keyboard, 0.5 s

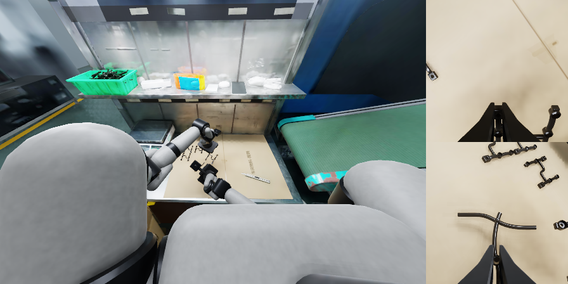R -64 606 373, -39 60 71, 62 -40 68, 5. L -19 558 476, 18 96 23, 80 0 -60, 7. Base. Camera 661, -1 71 71, 100 1 0

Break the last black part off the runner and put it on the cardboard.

R> x5 L> a58 f23 w25 k1 q16 j2 x7
